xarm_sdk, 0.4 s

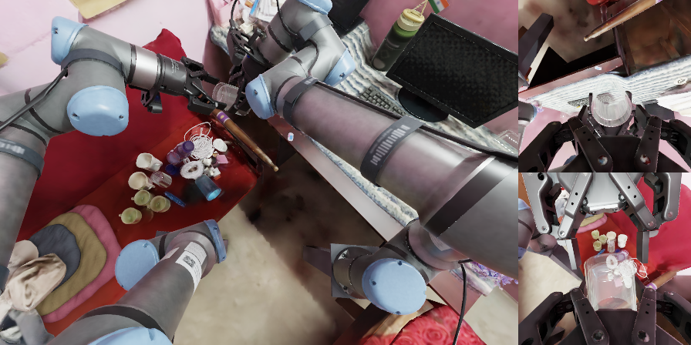R 454 123 571, -24 64 -73, 95 29 -6, 71. L 448 139 609, 25 -66 -71, 94 34 1, 79. Camera 89 -6 1074, 29 5 -95, 7 -100 -3
right.set_servo_cartesian([453.9, 122.5, 571.2, -175.2, -42.6, 103.7])
right.set_gripper_position(689)
left.set_servo_cartesian([447.7, 139.0, 608.8, 179.0, 44.9, 109.5])
left.set_gripper_position(770)

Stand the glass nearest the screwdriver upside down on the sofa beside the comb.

right.set_servo_cartesian([454.0, 122.4, 571.3, -175.3, -42.6, 103.7])
right.set_gripper_position(305)
left.set_servo_cartesian([450.6, 130.5, 599.3, 179.3, 44.9, 109.8])
left.set_gripper_position(726)
